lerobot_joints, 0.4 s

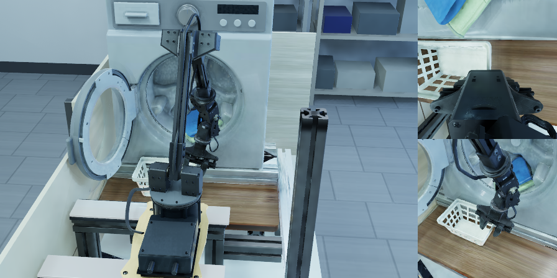R joints -8 22 36 28 35 -32, 269 0 63, 0 25 -97, -1 -97 -25, 28. Camera -804 -132 741, 88 8 -48, 9 -100 0
{"j1.pos": -8.3, "j2.pos": 22.5, "j3.pos": 36.0, "j4.pos": 28.1, "j5.pos": 35.3, "j6.pos": -31.8, "grip.pos": 53}

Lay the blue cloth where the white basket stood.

{"j1.pos": -5.6, "j2.pos": 10.6, "j3.pos": 35.9, "j4.pos": 16.0, "j5.pos": 41.3, "j6.pos": -36.2, "grip.pos": 100}
